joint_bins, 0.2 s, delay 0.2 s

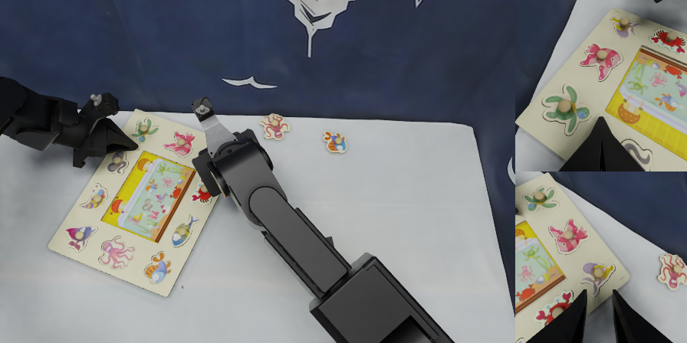R joints -28 0 44 -83 -10 -11 66, 492 50 58, 58 25 -78, 52 -85 11, 25. L joints 58 -33 -73 38 19 -64 17, 529 219 21, 13 -74 -66, -98 -17 0, 0. Camera 96 -21 747, 47 1 -88, 3 -100 0

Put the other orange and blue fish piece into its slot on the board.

145 133 128 104 139 114 127 65 120 123 139 151 166 139 80 0
